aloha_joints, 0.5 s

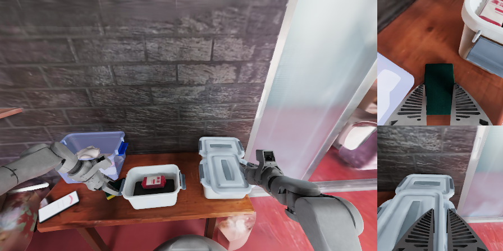R joints -94 -2 3 -146 1 -66 3, 371 -242 181, 83 2 -56, 2 -100 0, 30. L joints 52 64 33 -82 -16 30 -54, 367 383 18, 25 -32 -91, -80 -61 -1, 63. Base. Camera -113 24 703, 84 -1 -54, -1 -100 1
[0.903, 1.114, 0.570, -1.427, -0.286, 0.529, -0.942, 0.52, -1.639, -0.032, 0.051, -2.552, 0.017, -1.155, 0.055, 0.25, 0.000, 0.000, 0.000]

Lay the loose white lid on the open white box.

[0.945, 1.258, 0.468, -1.580, -0.385, 0.618, -0.983, 0.44, -1.639, -0.032, 0.051, -2.552, 0.017, -1.155, 0.055, 0.25, 0.000, 0.000, 0.000]
